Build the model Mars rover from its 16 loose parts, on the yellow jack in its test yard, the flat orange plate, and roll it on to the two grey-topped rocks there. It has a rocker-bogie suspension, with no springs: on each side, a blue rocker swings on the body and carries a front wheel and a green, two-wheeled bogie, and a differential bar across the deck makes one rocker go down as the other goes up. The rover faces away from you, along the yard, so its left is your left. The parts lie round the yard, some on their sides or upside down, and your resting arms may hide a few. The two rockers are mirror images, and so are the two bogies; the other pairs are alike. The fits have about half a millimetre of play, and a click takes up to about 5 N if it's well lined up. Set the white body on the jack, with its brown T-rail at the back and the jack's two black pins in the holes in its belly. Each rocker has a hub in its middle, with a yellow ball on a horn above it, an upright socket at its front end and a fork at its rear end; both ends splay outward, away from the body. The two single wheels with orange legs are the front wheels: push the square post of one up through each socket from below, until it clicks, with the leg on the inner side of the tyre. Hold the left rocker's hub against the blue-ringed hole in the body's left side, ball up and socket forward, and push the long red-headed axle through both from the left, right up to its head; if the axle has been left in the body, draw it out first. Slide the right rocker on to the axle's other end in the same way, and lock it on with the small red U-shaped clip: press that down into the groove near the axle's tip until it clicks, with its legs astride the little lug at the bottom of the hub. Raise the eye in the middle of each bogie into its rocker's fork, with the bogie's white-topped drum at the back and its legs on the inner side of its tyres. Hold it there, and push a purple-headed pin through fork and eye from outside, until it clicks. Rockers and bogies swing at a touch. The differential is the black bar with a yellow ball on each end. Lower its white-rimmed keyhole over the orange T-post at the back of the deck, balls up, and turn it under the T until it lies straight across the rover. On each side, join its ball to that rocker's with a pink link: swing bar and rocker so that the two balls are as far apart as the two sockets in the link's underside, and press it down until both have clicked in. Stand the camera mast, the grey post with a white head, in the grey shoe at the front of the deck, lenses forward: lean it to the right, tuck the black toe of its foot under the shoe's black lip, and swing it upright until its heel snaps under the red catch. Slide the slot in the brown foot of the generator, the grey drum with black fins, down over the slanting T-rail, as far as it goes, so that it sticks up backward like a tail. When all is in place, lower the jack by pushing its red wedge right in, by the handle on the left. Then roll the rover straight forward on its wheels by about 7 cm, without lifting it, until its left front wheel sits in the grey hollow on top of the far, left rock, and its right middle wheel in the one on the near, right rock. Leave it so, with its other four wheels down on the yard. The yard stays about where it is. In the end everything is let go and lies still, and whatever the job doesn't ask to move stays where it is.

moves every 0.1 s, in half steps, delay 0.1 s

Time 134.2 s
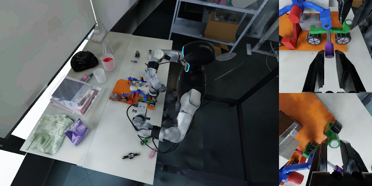C558 R519705364500600499552499415018e524647408 L507703353520552583597502475013e539669299

R492500502 L496494501
R492500502 L496494501
R494500502 L496496501
R496500501
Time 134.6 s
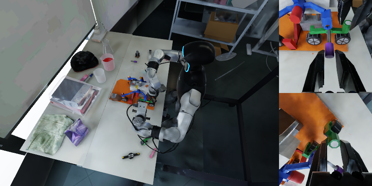C558 R519705364500600499552499415018e524647408 L507703353519552583597503476013e539668299

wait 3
R500496500
R498492501500502500490
R500490500
R503490497
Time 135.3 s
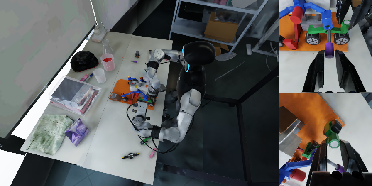C558 R518704364499600499552500414018e524646408 L507703353519552583597503476014e539668299

R505490496
R503490497
R503488497
R503488497
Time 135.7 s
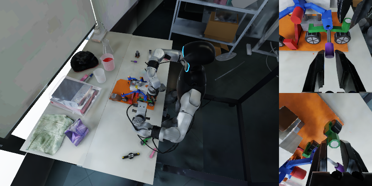C558 R518703364499600499551499414018e525645408 L506703353519552583597503476014e539668299

R503486497
R503484497e504480499
R503484497e505478496
R504486501
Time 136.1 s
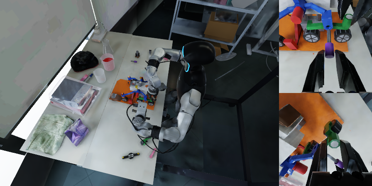C558 R518700364498600499552500414018e525643408 L506703353519552583597503476014e539668299

R506494500
R504498499
R504500499
hold
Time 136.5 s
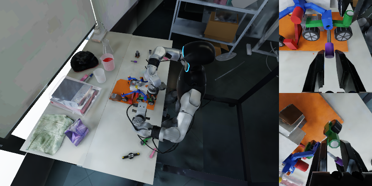C558 R518699364498600499551500414018e525642407 L506703353519552583597503476014e539668299

R504500499
R504500499
hold
hold
hold
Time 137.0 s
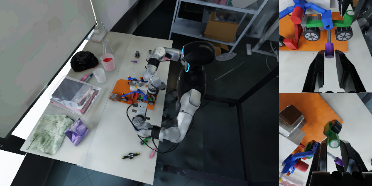C558 R518699364499600499551499414018e525642407 L506703353519552583597503476014e539668299

hold
R502502499 L502500506
L501500510501502502490
L502500514
L503502512
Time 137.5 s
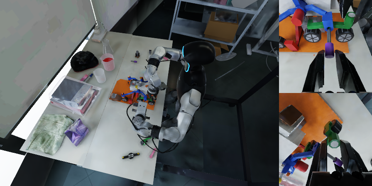C558 R518699364499600499551499414018e525642407 L506702354519551584597504476014e539669299

L505506509
L507506509
L507506510
R500500500 L500500500
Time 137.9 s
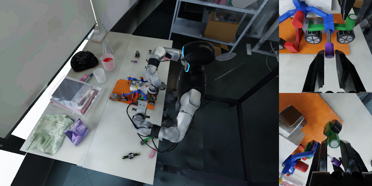C558 R518699364499600499552500414018e525642407 L506702356518552584597504476014e538669299

L500500500500500500490
hold
hold
hold
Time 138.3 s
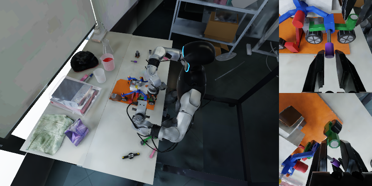C558 R519700364500600499552500414018e525642407 L506702356518552583597504476014e538668299

L501502496
R498502501 L499502490
L499502490
L500502492
L501502496
L501502496
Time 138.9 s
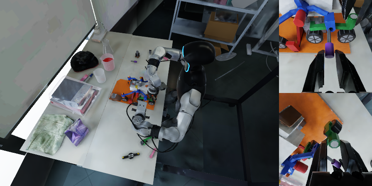C558 R518700364500600499552499414018e525642408 L506702355518552584597505476014e538668299

L501502496
L501502498
hold
hold
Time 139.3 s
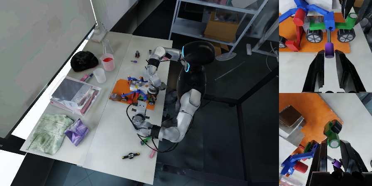C558 R518700364499600499552499414018e525642408 L506702354518552584597505476014e538669299

R498498501 L505502496
R498496501 L510506497
L508504500
hold
hold
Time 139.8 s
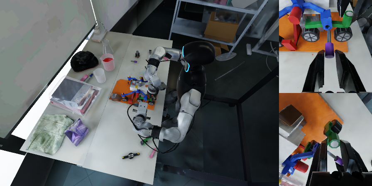C558 R518700364499600499551499414018e525642408 L507703354519552584597504476014e539669299

hold
hold
hold
hold
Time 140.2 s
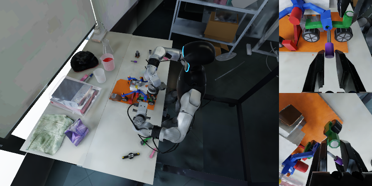C558 R518700364499600499551499414018e525642408 L507703354518552584597504476014e539668299

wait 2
R502500499 L499498502
L500498506496500501490
L500498508
L501498510
L501502510
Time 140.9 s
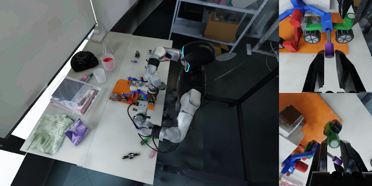C558 R518699364500600499551499414018e525642408 L507702355518552583597504476014e539668298

L503504510
L503504510
L503504510
L502504506
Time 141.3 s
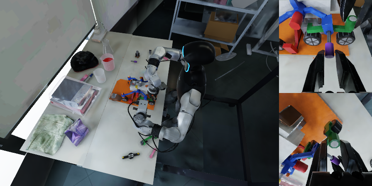C558 R519699364500600499552499414018e525642408 L507702357518553583597504477014e539668299

L501504504
L501502504
hold
hold
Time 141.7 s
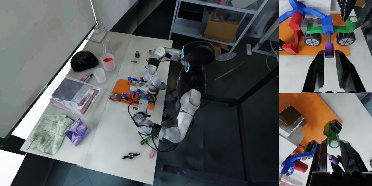C558 R519699364500600499552499414018e525642408 L507702357518553583597504477014e539668299

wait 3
L501502504
L503500510
L504500513
L504500513
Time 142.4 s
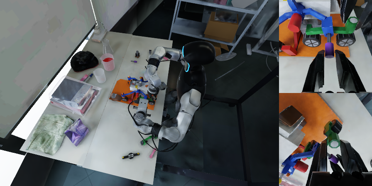C558 R518699364499600499552500414018e525642408 L508702358518553583597504476014e538668299

L504500513
L504500513
L504500513
L504500513
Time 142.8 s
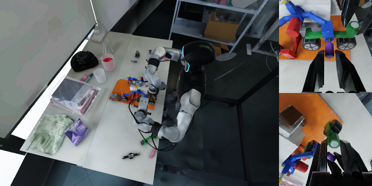C558 R518699364499600499552500414018e525642408 L508702361518553583597504476014e538668299

L504498513502500499490
L500500500500500500490
L500500500
hold
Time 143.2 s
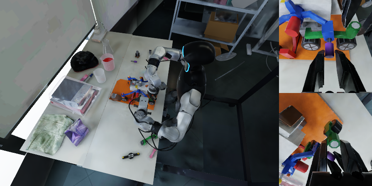C558 R518699364499600499552500414018e525642408 L508703361518554582597504477013e538668299

hold
L502500506
L503500512
L504500515
L505498517
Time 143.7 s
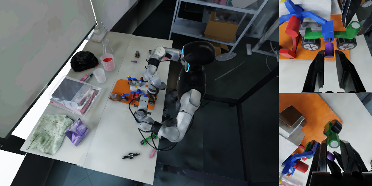C558 R518699364500600499552500414018e525642408 L509703361518555582597503477013e538668299

L507496517
L507494517
L505496511
L502496508
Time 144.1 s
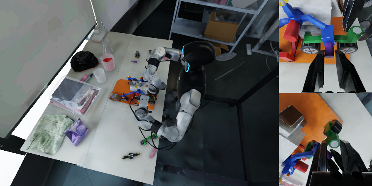C558 R519699364500600499552500415018e525642408 L509703363517555582597504477013e537668299

L502496508
L502496506
L502496508
L502496508
L502496506
L502496508
L503494503
L502494501
L502494501504500499514
L502494501504500499513
L502494501504500499510
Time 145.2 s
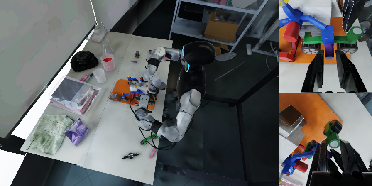C558 R518699364500600499552499414018e525642408 L509702364517555582597504477020e537668299

hold
hold
hold
hold
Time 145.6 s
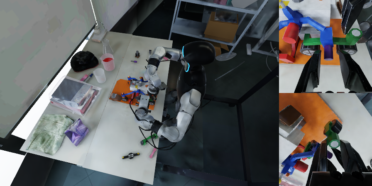C558 R518699364500600499551499414018e525642408 L509702364518554582597504477025e538668299

L496490485
L494482471
L489476462
L488474460
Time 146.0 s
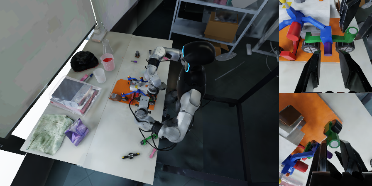C558 R518699364500600499551499414018e525642408 L509700361518554582597504477025e538666299

L492482473
L497492488
hold
hold
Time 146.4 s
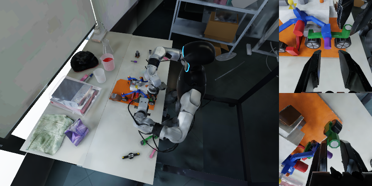C558 R518699364500600499551499414018e525642408 L508697357518553583597504477025e539664298

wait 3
L498500499e500502500
L497500497500500506500e504502499
L494500493500500515500e507504496
L491500492498502523500e511504495
